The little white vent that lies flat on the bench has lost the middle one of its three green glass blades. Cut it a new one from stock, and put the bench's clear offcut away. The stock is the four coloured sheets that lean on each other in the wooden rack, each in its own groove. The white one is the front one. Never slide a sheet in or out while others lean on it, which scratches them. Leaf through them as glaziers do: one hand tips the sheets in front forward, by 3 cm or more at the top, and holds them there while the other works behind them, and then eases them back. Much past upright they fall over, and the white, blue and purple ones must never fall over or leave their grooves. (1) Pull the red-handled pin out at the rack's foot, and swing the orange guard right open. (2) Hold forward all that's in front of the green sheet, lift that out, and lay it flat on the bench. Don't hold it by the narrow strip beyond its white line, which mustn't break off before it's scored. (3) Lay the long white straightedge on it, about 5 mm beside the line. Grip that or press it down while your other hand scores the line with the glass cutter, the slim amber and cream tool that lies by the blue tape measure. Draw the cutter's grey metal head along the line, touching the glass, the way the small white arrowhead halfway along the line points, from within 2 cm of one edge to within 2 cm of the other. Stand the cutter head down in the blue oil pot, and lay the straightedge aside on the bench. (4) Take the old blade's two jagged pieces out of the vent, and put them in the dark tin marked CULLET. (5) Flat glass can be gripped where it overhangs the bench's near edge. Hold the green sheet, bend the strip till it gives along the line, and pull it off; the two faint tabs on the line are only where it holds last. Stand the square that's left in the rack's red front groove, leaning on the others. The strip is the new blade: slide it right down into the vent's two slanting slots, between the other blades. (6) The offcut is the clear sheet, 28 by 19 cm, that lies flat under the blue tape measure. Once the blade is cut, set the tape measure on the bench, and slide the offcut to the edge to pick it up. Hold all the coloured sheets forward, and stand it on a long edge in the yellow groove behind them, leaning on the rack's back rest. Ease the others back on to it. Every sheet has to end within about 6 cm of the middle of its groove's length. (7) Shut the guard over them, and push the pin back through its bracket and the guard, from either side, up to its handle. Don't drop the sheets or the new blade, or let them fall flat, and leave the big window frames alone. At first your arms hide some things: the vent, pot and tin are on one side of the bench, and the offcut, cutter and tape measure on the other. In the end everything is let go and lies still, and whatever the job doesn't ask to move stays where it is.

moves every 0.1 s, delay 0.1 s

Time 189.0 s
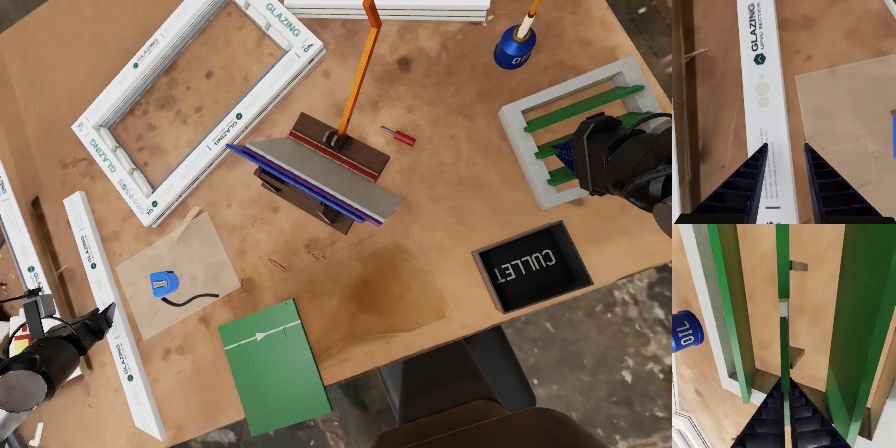C577 R566665294483587547529550418007e614606205 L333662218470585544594517531039e390562151

L530501493494512509500
L523500496497508506500
L523500493497509506500
L517500494498507505500
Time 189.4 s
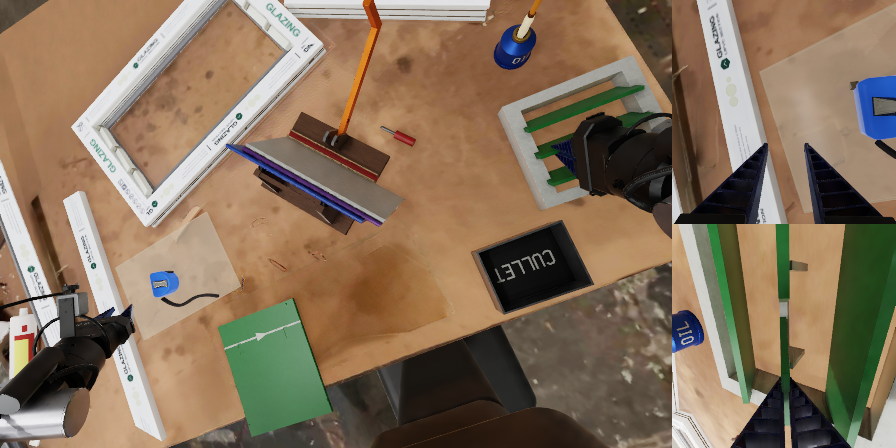C577 R566665294483587547529550418007e614606205 L343662217466584543594530515039e391555148

L510501496499503501500
R500491494 L514498491499506504500
R502482489 L523498485498510508500
R501486492 L522501487498508505500
